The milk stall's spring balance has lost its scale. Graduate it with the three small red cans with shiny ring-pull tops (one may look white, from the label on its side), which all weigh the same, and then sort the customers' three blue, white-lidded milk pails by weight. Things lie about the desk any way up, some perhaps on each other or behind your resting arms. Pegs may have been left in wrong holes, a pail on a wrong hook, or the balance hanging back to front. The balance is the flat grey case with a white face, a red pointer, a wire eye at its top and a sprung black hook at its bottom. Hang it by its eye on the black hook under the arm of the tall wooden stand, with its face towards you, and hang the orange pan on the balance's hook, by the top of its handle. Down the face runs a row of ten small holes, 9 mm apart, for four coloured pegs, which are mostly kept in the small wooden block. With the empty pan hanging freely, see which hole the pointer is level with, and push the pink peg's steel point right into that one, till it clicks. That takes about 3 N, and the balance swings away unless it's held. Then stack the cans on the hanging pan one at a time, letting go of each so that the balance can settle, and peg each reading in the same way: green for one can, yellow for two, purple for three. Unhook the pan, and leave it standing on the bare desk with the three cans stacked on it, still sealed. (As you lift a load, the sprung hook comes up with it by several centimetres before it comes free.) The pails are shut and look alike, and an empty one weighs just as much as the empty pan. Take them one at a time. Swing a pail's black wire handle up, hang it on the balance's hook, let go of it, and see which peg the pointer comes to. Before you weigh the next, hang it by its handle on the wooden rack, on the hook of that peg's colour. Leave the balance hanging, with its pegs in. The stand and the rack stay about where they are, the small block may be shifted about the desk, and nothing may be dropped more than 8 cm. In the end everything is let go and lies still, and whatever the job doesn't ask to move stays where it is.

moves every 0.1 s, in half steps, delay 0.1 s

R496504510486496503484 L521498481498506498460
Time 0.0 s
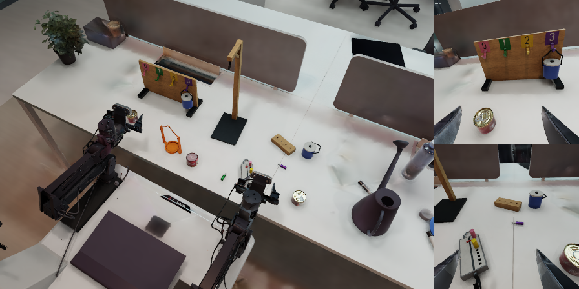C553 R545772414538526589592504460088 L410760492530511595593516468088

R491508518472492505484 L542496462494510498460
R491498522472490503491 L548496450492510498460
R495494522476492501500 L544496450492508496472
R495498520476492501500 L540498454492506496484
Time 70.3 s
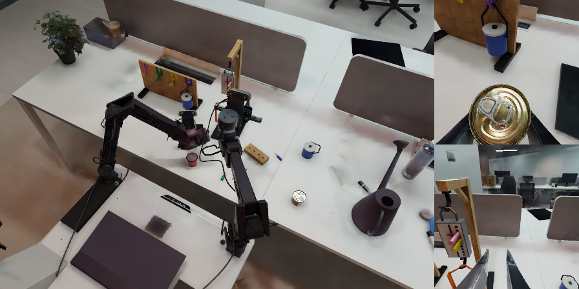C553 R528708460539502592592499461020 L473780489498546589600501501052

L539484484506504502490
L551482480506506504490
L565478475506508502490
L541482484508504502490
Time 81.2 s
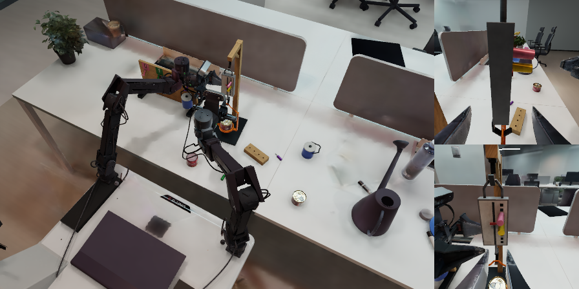C553 R507721473538502592592498462020 L510731494593501463463497407066

L506496496
L502496498
hold
hold
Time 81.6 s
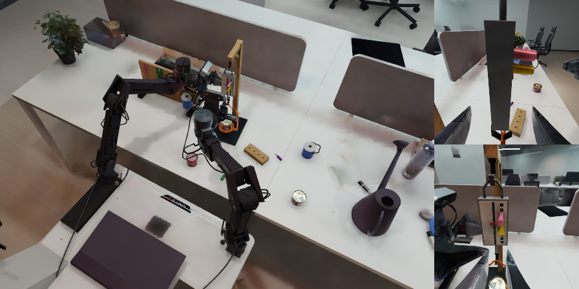C553 R507721473538502592592498462020 L511731493593502463463497407066

hold
hold
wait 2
R504500506502498500500 L500500500500502500460
R507502512 L500500500500502500460
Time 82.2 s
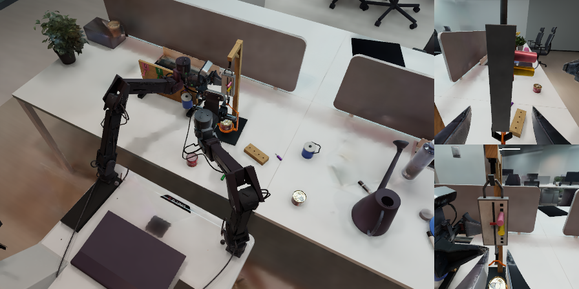C553 R508721473538502592592498462020 L511730493593501463463497407059

R507502516504498500500 L500502500500502500460
R503506518 L500500500500500500468
R501504516 L500500500500500500480
R501502516504498500500 L500500500500500500483
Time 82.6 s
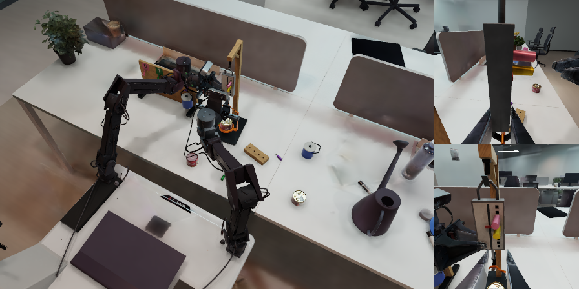C553 R510721475539500592592499461020 L511731493592501462462497408018

R499500512 L500500500500500500483
R498498508 L500500500500500500483
R496498506
R496500504
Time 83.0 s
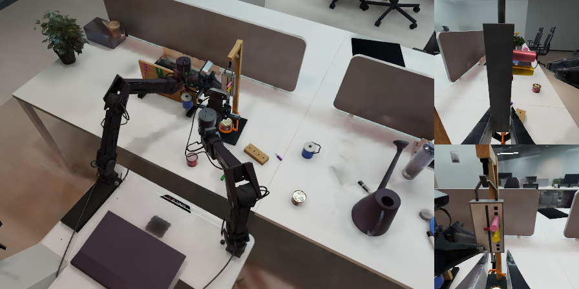C553 R511721476539499592592500461020 L511731493592501462462497408018

R496502504
R496500504
R496500504
hold
hold
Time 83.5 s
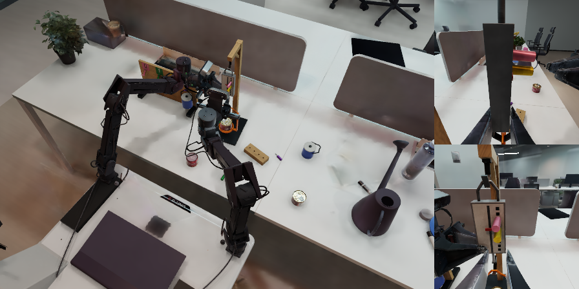C553 R510721477538499592592500462020 L511731493592501462462497408018

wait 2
R503500516496500500500
R509498530492500500500
R507502524492500500500
R507508520
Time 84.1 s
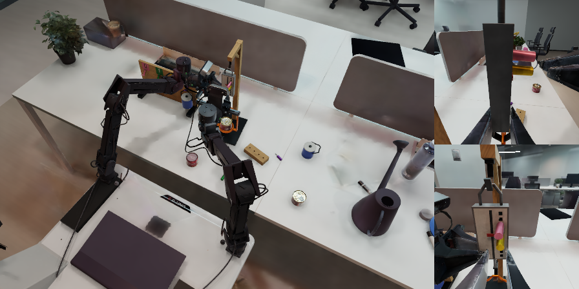C553 R511720481538501592592498462020 L511731493592501462462497408018

R507506518
R507504518
R506502510
R506502510
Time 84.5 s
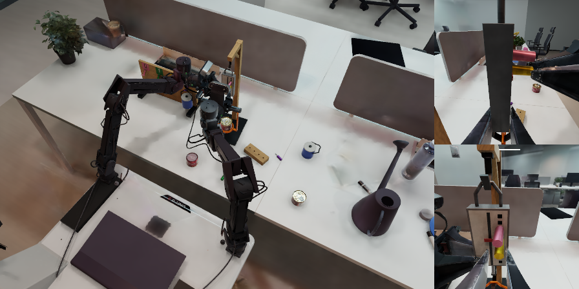C553 R512721484538502592592497462020 L511731493592501462462497408018

R505502512
R505502514
R507502514
R504504508
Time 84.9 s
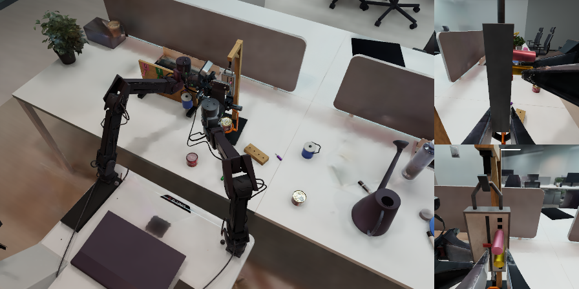C553 R513721486538502592592497462020 L511731493592501462462497408018

R502504502
hold
hold
hold
R500502500500500502480
